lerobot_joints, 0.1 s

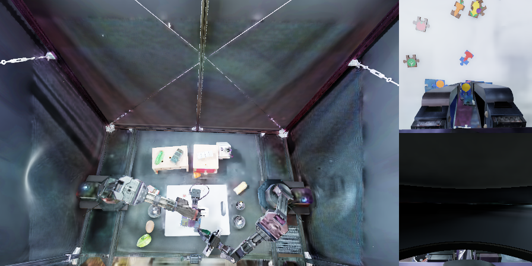R joints 47 40 16 -86 69 143, -189 -23 20, 53 78 -34, -83 56 -1, 0. L joints -14 31 -4 9 64 -106, -95 9 33, 14 -2 -99, -5 -100 1, 11. Camera -205 19 1252, 44 -2 -90, 2 -100 4
{"right_j1.pos": 47.2, "right_j2.pos": 39.9, "right_j3.pos": 15.7, "right_j4.pos": -85.5, "right_j5.pos": 69.2, "right_j6.pos": 143.0, "right_grip.pos": 0, "left_j1.pos": -14.3, "left_j2.pos": 30.9, "left_j3.pos": -4.1, "left_j4.pos": 9.0, "left_j5.pos": 64.0, "left_j6.pos": -106.4, "left_grip.pos": 18}

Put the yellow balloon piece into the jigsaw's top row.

{"right_j1.pos": 47.2, "right_j2.pos": 40.0, "right_j3.pos": 15.9, "right_j4.pos": -85.0, "right_j5.pos": 68.8, "right_j6.pos": 142.9, "right_grip.pos": 0, "left_j1.pos": -15.0, "left_j2.pos": 30.5, "left_j3.pos": -2.8, "left_j4.pos": 9.4, "left_j5.pos": 63.5, "left_j6.pos": -105.3, "left_grip.pos": 11}
